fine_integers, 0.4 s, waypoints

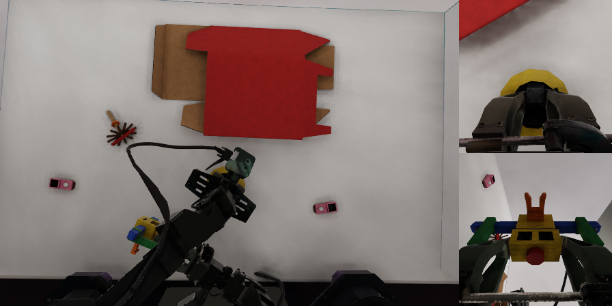R 175 112 167, 58 82 0, 0 0 100, 59. L 280 -10 52, 24 -16 -96, -54 -84 0, 23. Camera 298 -4 854, 7 -1 -100, -1 -100 1
17508,11198,16734,5939,18733,18678,5878,28031,-977,5246,29062,-8509,4315,2269

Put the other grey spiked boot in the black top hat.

17550,11154,16694,6028,18778,18642,1848,28226,-1011,5329,29072,-8413,4330,3769
